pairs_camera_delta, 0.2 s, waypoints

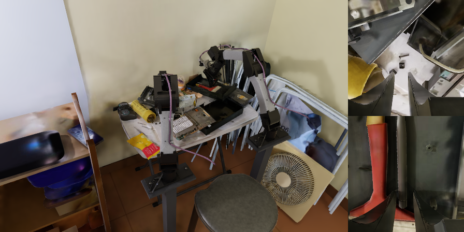R 242 -203 1649, -31 54 78, 69 -44 57, 21. L -59 -12 1391, 6 49 87, 84 44 -31, 16. Camera 930, 0 -77 -63

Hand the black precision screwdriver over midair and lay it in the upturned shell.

R: position x=+4 y=-3 z=+1 rotation rx=+0.3 ry=+0.0 rz=-0.7 | L: position x=-13 y=+10 z=-3 rotation rx=-1.3 ry=-1.7 rz=+0.6 grip=+1
